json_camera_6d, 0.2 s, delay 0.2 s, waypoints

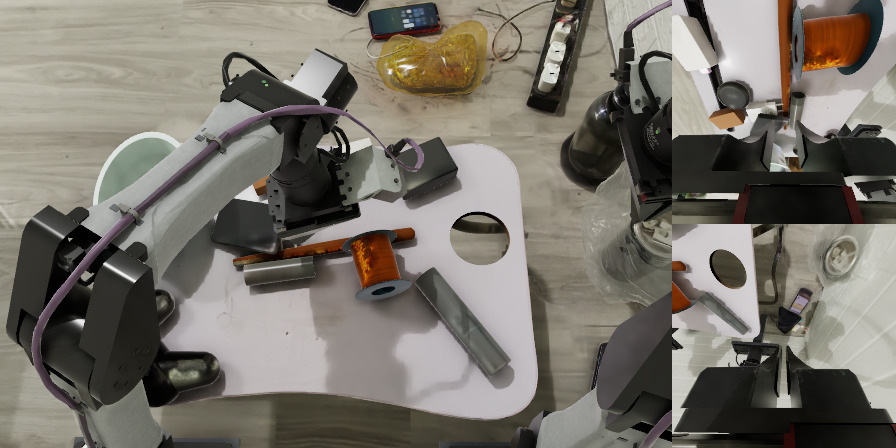R 330 -17 682, 4 31 95, 99 -11 -1, 6. L -46 0 806, 23 41 88, 14 88 -45, 33. Camera 833, -5 -38 -92
{"right": {"position": [0.330, -0.017, 0.682], "rotation": [-0.105, -0.944, 0.313, 0.994, -0.113, -0.008], "gripper": 0.006}, "left": {"position": [-0.046, 0.000, 0.806], "rotation": [0.961, -0.233, -0.147, 0.145, 0.881, -0.451], "gripper": 0.033}}

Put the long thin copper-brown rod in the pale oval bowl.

{"right": {"position": [0.330, -0.016, 0.682], "rotation": [-0.101, -0.943, 0.316, 0.994, -0.111, -0.017], "gripper": 0.006}, "left": {"position": [-0.043, -0.004, 0.803], "rotation": [0.955, -0.245, -0.168, 0.151, 0.887, -0.437], "gripper": 0.032}}
